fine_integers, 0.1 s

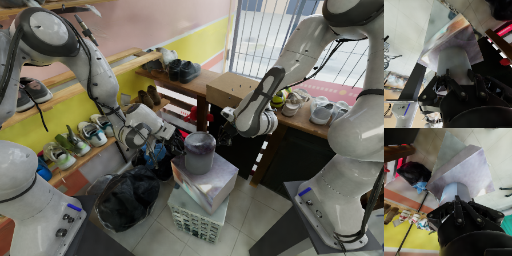R 337 -159 -43, 5 42 -91, -99 -8 -9, 0. L 317 28 -47, 4 -54 -84, 100 8 0, 61. Camera -235 0 624, 73 -3 -69, -6 -100 -2
33741,-15946,-4331,-20538,18540,3529,0,31742,2817,-4687,18099,19656,-5378,6069

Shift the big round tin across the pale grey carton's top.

33350,-15143,-4319,-20513,18601,3528,44,31779,2136,-5025,18120,19262,-5505,6089
